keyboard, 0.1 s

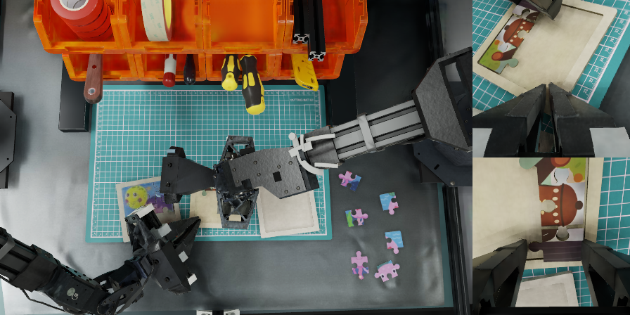R 26 771 94, 1 100 6, 6 -6 100, 39. L -55 771 26, 65 52 56, 50 28 -82, 0. Camera 790, 3 98 19, 100 -3 0

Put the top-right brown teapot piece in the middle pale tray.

R> a1 f1 x4 L> s1
